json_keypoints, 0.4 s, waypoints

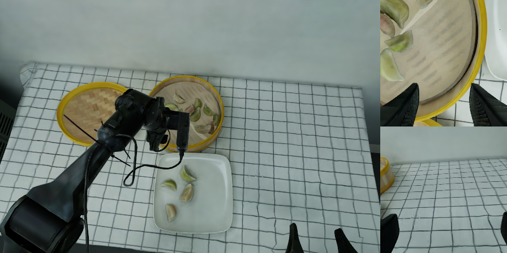R 180 -289 155, 96 1 -26, 0 -100 -6, 99. L 420 103 120, 19 -9 -98, -98 3 -19, 46. Camera 169 0 773, 38 4 -93, 9 -100 -1
{"right": {"points": [64.2, -290.0, 187.1, 180.0, -228.9, 158.7, 179.7, -348.1, 152.1]}, "left": {"points": [397.1, 114.1, 237.0, 387.4, 104.0, 113.3, 452.2, 102.3, 126.0]}}

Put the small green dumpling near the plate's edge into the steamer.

{"left": {"points": [256.1, 94.3, 234.6, 238.4, 94.9, 111.4, 300.3, 73.1, 120.2]}}
